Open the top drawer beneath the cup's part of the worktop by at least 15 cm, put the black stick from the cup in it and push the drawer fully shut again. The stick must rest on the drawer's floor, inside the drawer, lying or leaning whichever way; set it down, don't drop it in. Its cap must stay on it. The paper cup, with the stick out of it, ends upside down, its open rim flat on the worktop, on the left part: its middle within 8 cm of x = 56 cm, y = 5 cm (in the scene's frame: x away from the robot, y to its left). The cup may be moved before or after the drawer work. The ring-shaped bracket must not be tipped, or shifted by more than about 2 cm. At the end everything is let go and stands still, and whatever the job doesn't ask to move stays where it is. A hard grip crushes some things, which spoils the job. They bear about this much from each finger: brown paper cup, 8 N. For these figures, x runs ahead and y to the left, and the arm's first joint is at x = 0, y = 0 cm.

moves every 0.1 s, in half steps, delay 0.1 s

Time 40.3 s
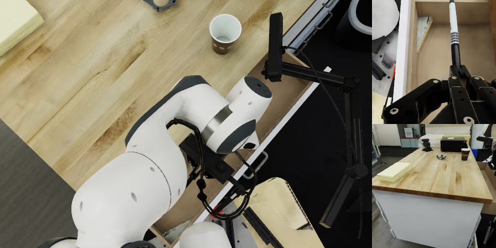C575 R507750277462582457426500567010e472627226

R500574500
R501574502
R501570502
R500572500
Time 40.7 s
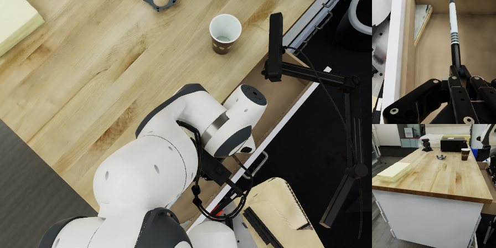C575 R507764276462582457426501567010e479626236

R498574501
R498572504
R499566503
R499556503e486538552
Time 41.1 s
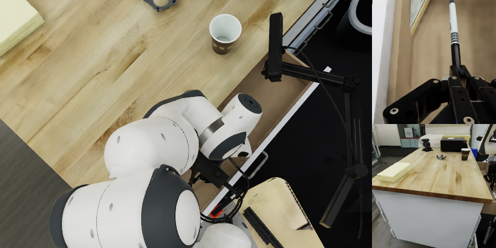C575 R507778276462582457426501567010e480630249

R498544501e495528540
R499532503
R501526502
R498524501
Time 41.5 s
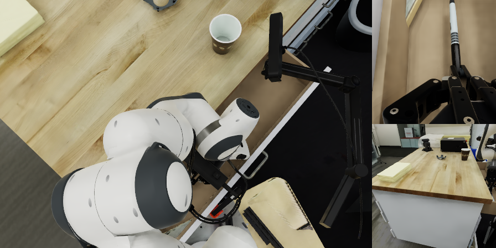C575 R507787276462582457426500567010e478636256

R498514501
R499512503
R499512503
R500518500
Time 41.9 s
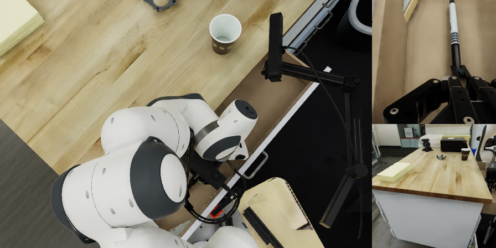C575 R507789276462582457426501567010e476639259

R500518500
R499516503
R499510503
R499504503
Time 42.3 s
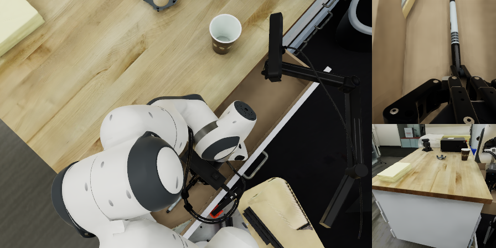C575 R507793276462582457426501567010e475641261

hold
hold
R500500500501498502514
R500500500501498502510
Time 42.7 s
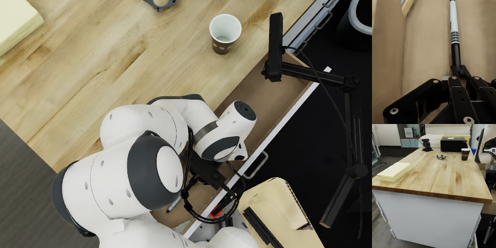C575 R507793276462582457425500567010e475642261

R500500500500500500510
hold
R498474501
R500448500
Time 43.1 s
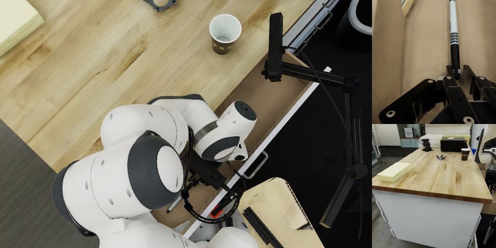C575 R507792277462582457425500567020e476640260

R498410497
R499394494
R501390495
R506392494503500501500e564430387
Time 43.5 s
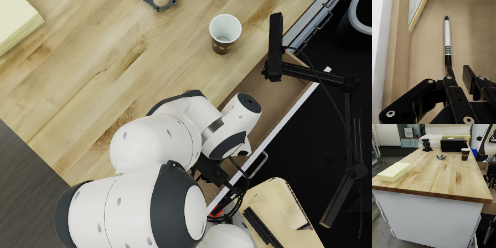C575 R507775277462582458425500567020e483628247

R527402491514502501500e490468383
R545404490525504499500e420506382
R566422490532506500500e409520403
R570442494535506500500e429522430
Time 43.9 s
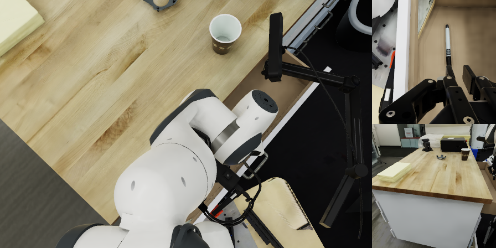C575 R514759277462586467427494568020e484622230

R558476489527504503500
R557502490520504502500
R566504499523504500500
R569506492523504500500
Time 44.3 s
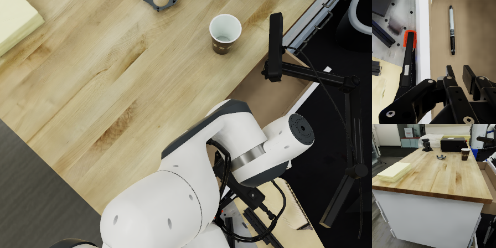C575 R527754276461591486429480568020e477624223

R566506494523504500500
R567506496525504499500e526490522
R564508495522504499500e532488523
R556528497527506498500
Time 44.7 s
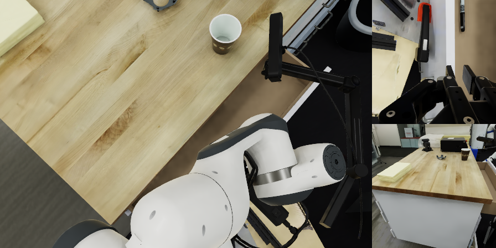C575 R542755275462592503431469566020e483621226

R549546504531506498500
R528540500522504499500
R512544505518502499500
R500552516520502498500
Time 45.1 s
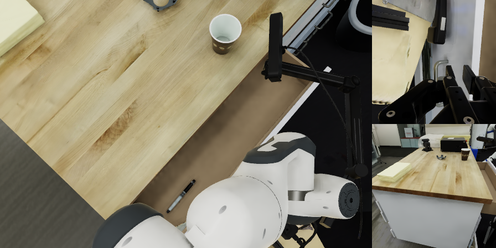C575 R550762275463591521434458562020e499617229

R499568510521504497500
R497548506513502499500
R494520513
R486504515501500502500
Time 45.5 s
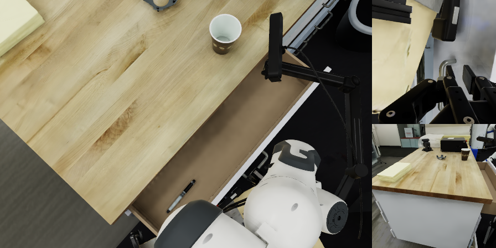C575 R550772278465588532434452558020e517615230

R484504512
R482502513502500503500
R477502520503498505500
R464500533506498506500
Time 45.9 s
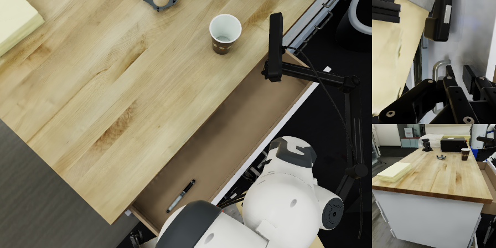C575 R548773280464587533435451558020e518615231

R452500542507500508500e501502509
R445498548507500508500
R440498551508498509500
R458500536507500508500
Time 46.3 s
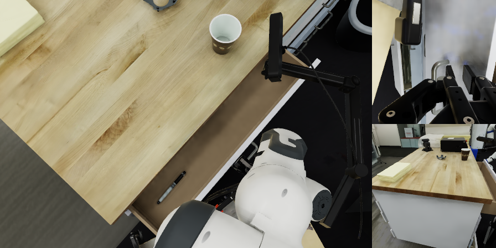C575 R539773288460584536437446556020e518616232

R458500536507500508500
R458500539506500506500
R451500543506500506500
R443498549508498509500
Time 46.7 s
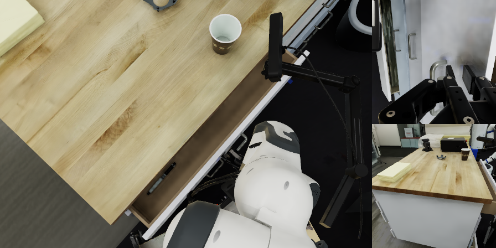C575 R531773295456581539440441554020e522616233

R443498549508498509500
R453500543507500508500
R456500540506500506500
R458500539506500506500
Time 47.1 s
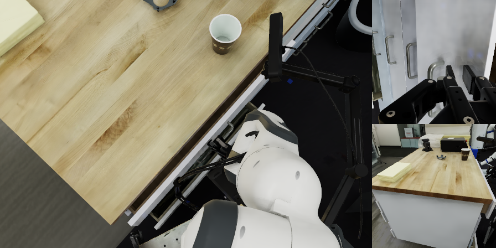C575 R520773304452576543443435551020e529618236

R462500534e550514510
R468500528e542512508
R480500517
R485500511
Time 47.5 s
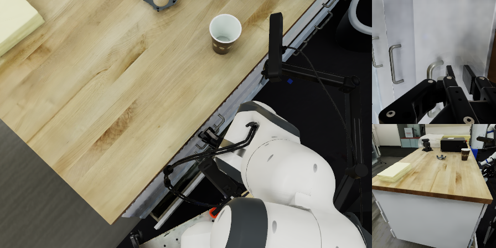C575 R514773310450574544445433550020e536620237

R490500506
R493500504
R507494492
R518490483
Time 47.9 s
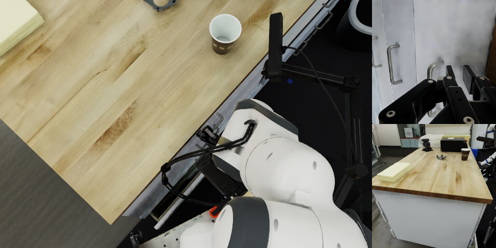C575 R513773310451575544444434550020e537620238

R520492479
R517482469
R521470465
R516476468
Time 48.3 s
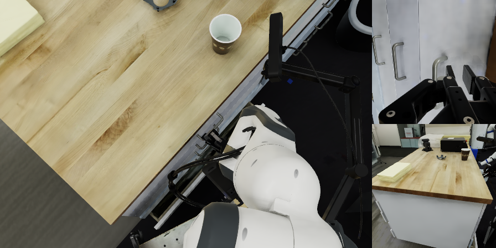C575 R518770306450574545445433549020e527617235

R495492487
R494502506
R505502501
hold
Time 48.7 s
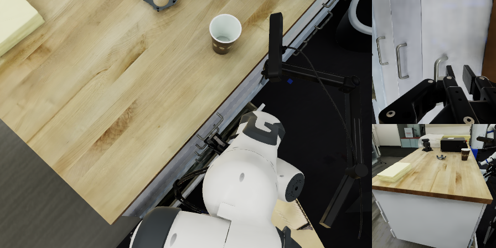C575 R519768304450574545445433550020e512616234

hold
hold
hold
hold
R504480500494496494540
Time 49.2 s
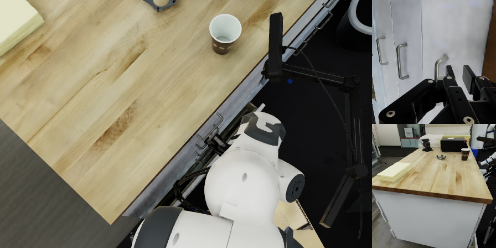C575 R519768304450574544445433549020e509617233

R510462501487490486540
R503448505481484479540
R495452507478482474540
R497458511479482475540
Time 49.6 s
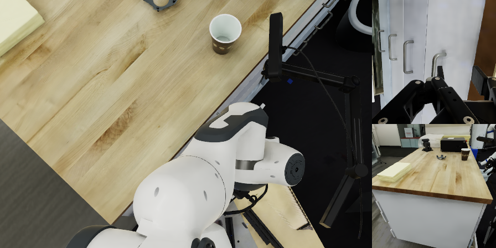C575 R520762304455582535435443550043e489620229

R497462511479482475535
R491468512479482475526
R489472513479482473516
R487476514479480473506
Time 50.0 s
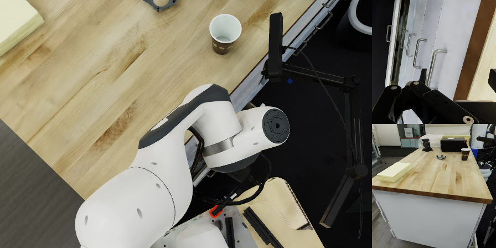C575 R519753307471595514417468546085e471627221

R490476515479480473500
R488476516479482475500e456534505
R490476515479482475500e458536508
R490476515479482473500
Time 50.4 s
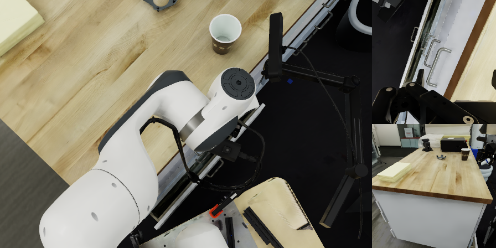C575 R516748310490599497407492536088e463633220

R488476516479482473500
R488478516479480473500
R491478517479480473500
R492478518479482473500
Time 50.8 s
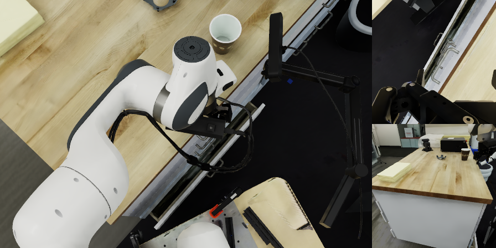C575 R514743313512598483403516521088e455640221

R489478518479482473500
R493480520480480474500
R493482520480480474500e488520523
R493484520480480474500e488522523
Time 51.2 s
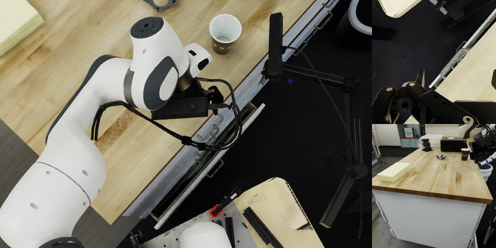C575 R512738317535590474407537503088e451647224

R492484523480478474500
R495488524480478474500
R495490524480478474500
R496490525480478474500
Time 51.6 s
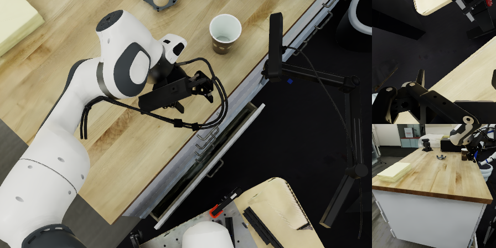C575 R511735321554579470416552484088e448651227

R496490525483476475500
R497494527483476475500
R497496527483476475500
R499498531481476476500e488528511
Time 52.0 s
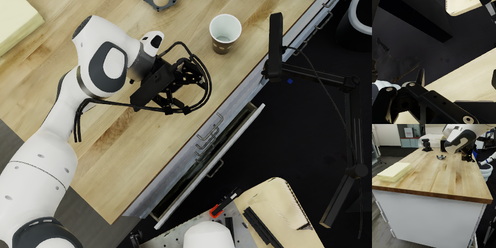C575 R510733326573563473432563463088e443659229

R502500531482474478500e492526509
R503502533482474478500
R503504533484474477500
R503508533484472477500
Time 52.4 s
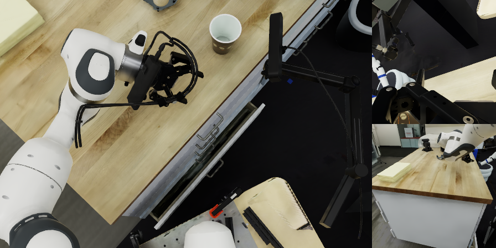C575 R510732333589543483455568442088e440667229

R504508535483472480500
R507506533483472480500
R506508534483472480500
R507510535483472480500
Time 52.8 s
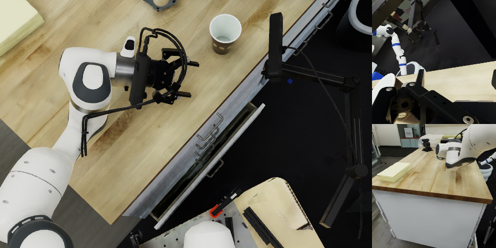C575 R511734340596527498480565427088e438674228

R506510534482474481500
R506506538477474481500e498512504
R508506542476474482500e501506509
R509504548473476486500
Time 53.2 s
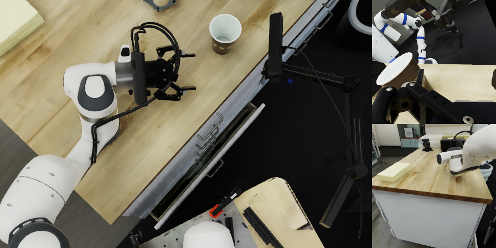C575 R511735348598512515506555417088e436680227

R510504550471480489500
R510500552467484491500
R510500552464488493500
R508498549464494498500
